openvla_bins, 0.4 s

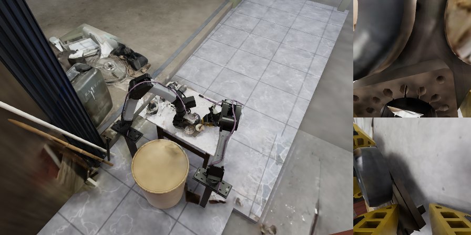R 188 37 1387, -73 35 59, 68 40 61, 33. L 40 23 1410, 15 55 82, -40 79 -46, 93. Camera 1172, 0 -59 -81

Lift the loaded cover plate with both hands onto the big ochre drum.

128 127 127 123 123 130 70 128 125 124 124 125 131 190
